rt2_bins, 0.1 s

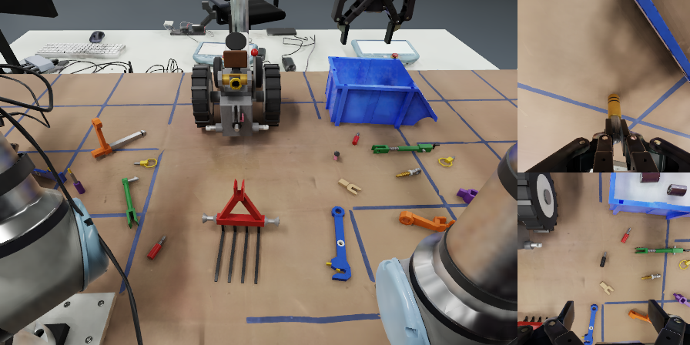R 491 -256 321, -2 -1 -100, -1 -100 1, 88. L 361 549 61, -45 -22 -87, 44 -90 0, 12. Camera -127 -1 562, 71 -5 -70, -5 -100 1

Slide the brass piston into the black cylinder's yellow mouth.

0 128 128 128 128 128 128 0 128 128 133 128 128 128 255
